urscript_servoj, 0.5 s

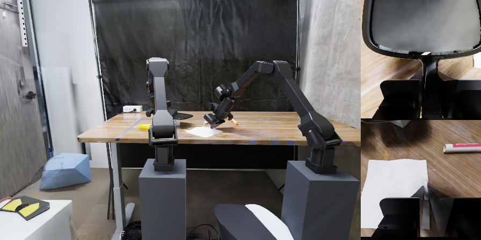R joints 29 132 95 -21 -10 -14, 475 42 16, 38 40 -83, 71 -70 -1, 7. L joints 13 128 96 -41 19 43, 488 304 26, 34 -26 -90, -55 -83 3, 11. Camera -634 166 301, 97 5 -22, 5 -100 -1
servoj([0.4991, 2.3069, 1.6645, -0.3630, -0.1687, -0.2427]) # right
rq_move(235) # right
servoj([0.2260, 2.2384, 1.6697, -0.7087, 0.3387, 0.7541]) # left
rq_move(223) # left

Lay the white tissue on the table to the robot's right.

servoj([0.4939, 2.2422, 1.7225, -0.4692, -0.1800, -0.1472]) # right
rq_move(255) # right
servoj([0.1932, 2.0986, 1.5847, -0.7095, 0.3505, 0.6972]) # left
rq_move(255) # left
